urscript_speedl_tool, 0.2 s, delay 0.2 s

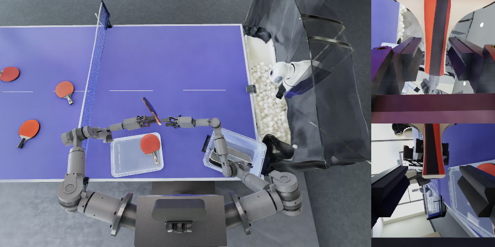R -143 1200 439, -94 31 11, 30 95 -9, 56. L -224 1224 471, 98 -8 19, -12 -97 19, 31. Camera 1448, 0 94 34, 100 0 0

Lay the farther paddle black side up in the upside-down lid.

speedl(in_tool([0.029, 0.010, 0.081, -0.02, 0.13, -0.08]), a=5) # right
rq_move(65) # right
speedl(in_tool([0.000, 0.000, 0.000, 0.00, 0.00, 0.00]), a=5) # left
rq_move(188) # left
